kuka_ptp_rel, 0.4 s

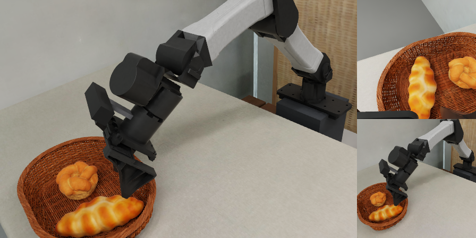R joints 3 136 123 -32 16 16, 604 -10 108, 70 -25 -67, -34 -94 -1, 73. Camera 792 459 548, -48 -68 -55, -77 63 -11

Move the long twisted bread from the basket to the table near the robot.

PTP_REL {A1 0.02, A2 0.06, A3 0.01, A4 0.12, A5 0.23, A6 0.11}
